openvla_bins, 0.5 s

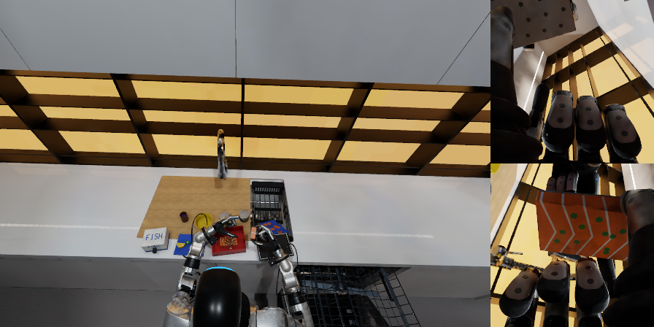R 38 296 803, -97 -23 -10, -15 86 -49, 44, tips -8 -67 143, -8 -126 145, 3 -82 91, 19 -84 92, 32 -91 85. L -25 280 830, 90 33 -30, 43 -82 37, 58, tips -8 67 141, -7 140 142, 6 89 85, 19 95 84, 32 100 78. Camera 963, 3 -70 -71

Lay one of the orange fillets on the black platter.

148 142 137 118 178 75 94 128 128 128 128 128 128 128 128 128 128 128 128 128 128 128 130 129 128 127 130 129 192 128 128 128 128 128 128 128 128 128 128 128 128 128 128 128
